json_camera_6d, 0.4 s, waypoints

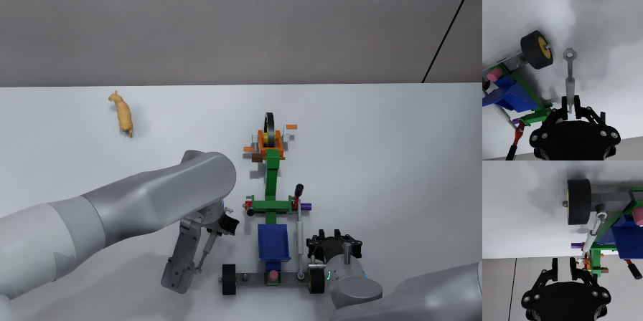R 156 135 988, 1 -25 97, -100 1 1, 20. L -46 122 1014, 7 36 93, -94 -29 18, 11. Camera 1052, 0 -44 -90
{"right": {"position": [0.156, 0.135, 0.988], "rotation": [0.015, 0.967, 0.254, -1.000, 0.013, 0.010], "gripper": 0.020}, "left": {"position": [-0.046, 0.122, 1.014], "rotation": [-0.332, 0.886, -0.322, -0.941, -0.288, 0.179], "gripper": 0.011}}

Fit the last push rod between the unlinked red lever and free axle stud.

{"right": {"position": [0.156, 0.135, 0.988], "rotation": [0.013, 0.967, 0.253, -1.000, 0.010, 0.012], "gripper": 0.020}, "left": {"position": [-0.027, 0.120, 1.006], "rotation": [-0.080, 0.918, -0.389, -0.997, -0.079, 0.019], "gripper": 0.001}}
